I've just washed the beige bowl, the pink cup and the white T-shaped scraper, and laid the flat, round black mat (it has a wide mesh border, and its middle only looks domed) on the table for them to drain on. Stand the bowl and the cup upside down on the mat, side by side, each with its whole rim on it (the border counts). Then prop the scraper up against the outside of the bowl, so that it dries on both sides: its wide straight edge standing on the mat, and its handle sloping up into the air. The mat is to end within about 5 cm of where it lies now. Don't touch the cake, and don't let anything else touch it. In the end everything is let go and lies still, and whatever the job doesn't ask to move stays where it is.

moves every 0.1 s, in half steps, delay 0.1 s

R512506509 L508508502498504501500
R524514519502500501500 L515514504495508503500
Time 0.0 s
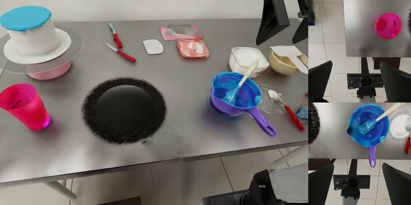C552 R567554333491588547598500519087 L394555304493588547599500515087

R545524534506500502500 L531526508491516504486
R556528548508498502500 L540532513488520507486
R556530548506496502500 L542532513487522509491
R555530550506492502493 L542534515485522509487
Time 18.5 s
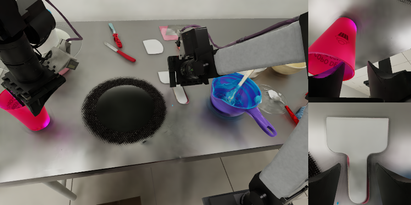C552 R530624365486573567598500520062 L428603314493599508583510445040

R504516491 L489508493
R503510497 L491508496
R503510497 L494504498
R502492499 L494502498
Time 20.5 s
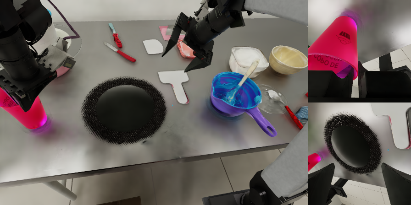C552 R520590355456584532584551482085 L427600313493600506583509445007

R446442486465526547500 L551416517544490464495
R446450486463526546500 L567428520545488460495
R444456485461524546500 L576446509539488461495
R444468485464524544500 L588464504533490459495
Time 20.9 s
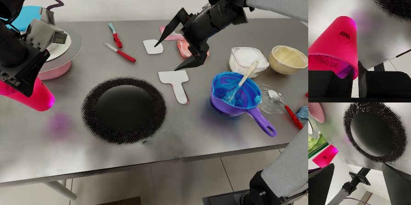C552 R512584352442578524569562463086 L432590318507595530587509451007

R444480485462522544500 L601470501531492461495
R457492481464518534500 L607472501531490461495
R463490482470512527500 L607472501531490461495
R474488487478508519500 L580476494521492468495
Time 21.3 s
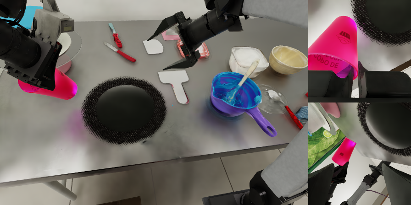C552 R506583351431569521552567448086 L445588322521585549590503456007

R484488490486504513500 L576478493518492470495
R490490491492502508500 L582478501523490469495
R491492494495502505500 L575478497521492474495
R493492494495502505500 L573478496521490474495
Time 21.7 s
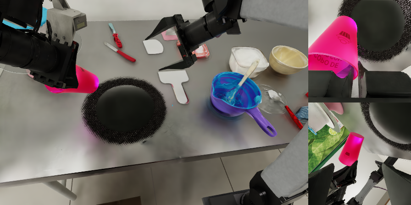C552 R504583350428567519547567443086 L458588324531574559591496458007

R493492494 L576476503526488472495
R495492495 L566476501521490474495
R497492497 L563478498519490476495
R499494498 L563474504523490475495
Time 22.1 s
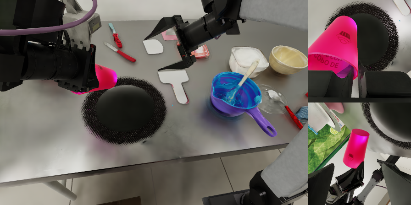C552 R504582350427566518546566441086 L469588326537563569591490460007

R498494499 L564474502523490475495
R500496500 L552484497516490479495
R500496500 L542488498513492483495
L537490501510492486495
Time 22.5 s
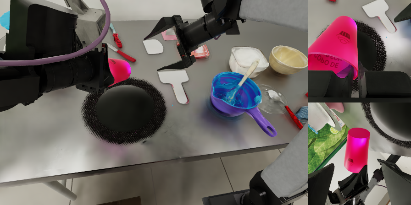C552 R503582350427566517546566440086 L479585328541548578591484462007

L532494498509494488495
L530494497507496489495
L524494494506498491495
L524492494506498491495
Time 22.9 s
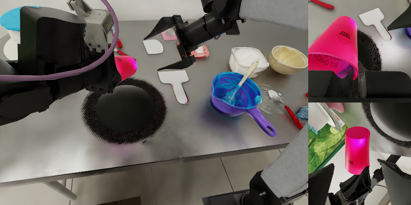C552 R503582350427566517546566440086 L483585329541542581591482464007

L526492494506498491495
L528492495506498491495
L524494494504498493495
L517494492502500494495
